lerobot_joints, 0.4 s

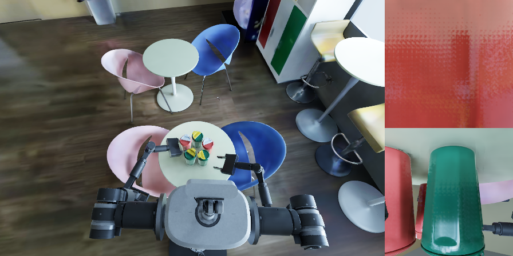R joints -95 81 85 -95 69 68 101, 445 -106 74, 28 84 -46, -95 31 0, 80. L joints -101 -89 109 -77 -75 54 -99, 574 125 64, 30 -90 -31, 95 31 0, 74. Camera -128 49 1456, 53 2 -85, 4 -100 0
{"right_j1.pos": -95.1, "right_j2.pos": 80.6, "right_j3.pos": 84.8, "right_j4.pos": -95.4, "right_j5.pos": 69.0, "right_j6.pos": 68.3, "right_j7.pos": 101.4, "right_grip.pos": 100, "left_j1.pos": -101.0, "left_j2.pos": -88.8, "left_j3.pos": 109.3, "left_j4.pos": -76.7, "left_j5.pos": -74.8, "left_j6.pos": 54.3, "left_j7.pos": -98.9, "left_grip.pos": 93}

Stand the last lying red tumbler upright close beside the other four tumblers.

{"right_j1.pos": -95.1, "right_j2.pos": 80.6, "right_j3.pos": 84.8, "right_j4.pos": -95.4, "right_j5.pos": 69.0, "right_j6.pos": 68.3, "right_j7.pos": 101.4, "right_grip.pos": 100, "left_j1.pos": -101.0, "left_j2.pos": -90.0, "left_j3.pos": 109.1, "left_j4.pos": -73.4, "left_j5.pos": -75.5, "left_j6.pos": 54.1, "left_j7.pos": -95.8, "left_grip.pos": 42}
